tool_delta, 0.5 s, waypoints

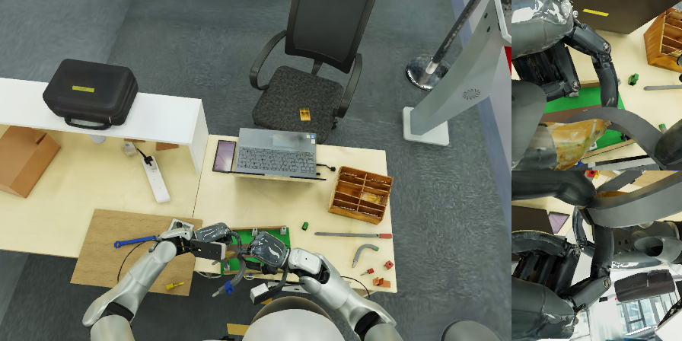R -30 1017 226, -77 64 2, -57 -69 44, 12, tips 29 114 122, 18 133 132, 2 107 74, -19 110 78, -39 109 74. L -43 1049 262, 67 54 -50, -56 -6 -83, 12, tips 56 -118 110, 56 -138 127, 28 -105 68, 7 -114 72, -12 -119 68. Camera 1320, 1 89 46, 100 -1 0

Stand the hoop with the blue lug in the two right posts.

R500500500500500500488r500500500 L500500500500500500517t500504503i502493501r500500500
